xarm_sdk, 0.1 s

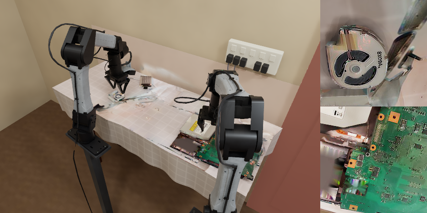R 278 -119 122, 7 4 -100, 42 -91 -1, 72. L 283 411 67, -3 -5 -100, -6 -100 5, 68. Camera -347 -379 783, 59 49 -64, 64 -77 0
right.set_servo_cartesian([278.1, -119.1, 122.0, -179.7, -4.8, 24.8])
right.set_gripper_position(623)
left.set_servo_cartesian([282.7, 411.1, 66.7, 177.2, 1.8, -3.5])
left.set_gripper_position(589)

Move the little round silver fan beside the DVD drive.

right.set_servo_cartesian([294.3, -127.9, 138.1, -183.1, -9.5, 23.6])
right.set_gripper_position(624)
left.set_servo_cartesian([258.6, 419.3, 61.8, 177.7, 7.9, -2.4])
left.set_gripper_position(581)
